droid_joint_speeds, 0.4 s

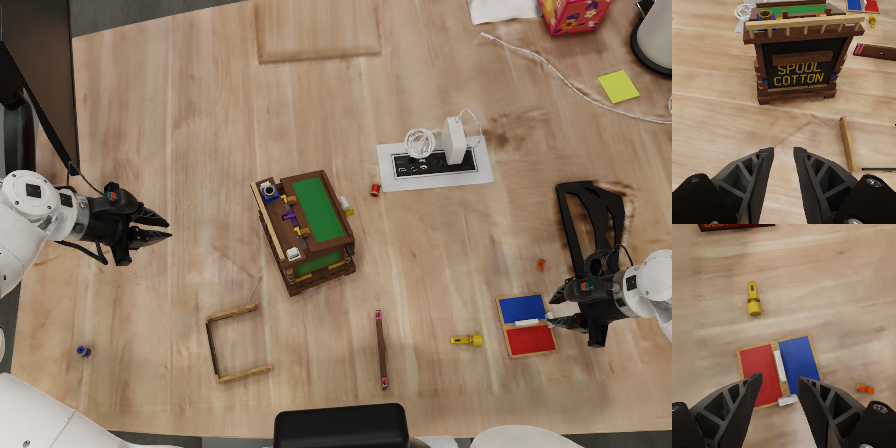R joints -60 14 34 -102 34 -6 59, 282 -401 122, 11 42 -90, 98 -19 3, 29. L joints 139 43 -97 -76 -83 -18 -58, 457 289 190, 13 -63 -76, -98 -20 0, 17. Camera 16 -1 1169, 40 -2 -91, -7 -100 -1

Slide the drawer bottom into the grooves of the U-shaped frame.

[0.89, -0.34, -0.81, 0.45, -0.16, -0.39, 0.35, 0.64, 0.00, 0.00, 0.00, 0.00, 0.00, 0.00, 0.00, 0.80]
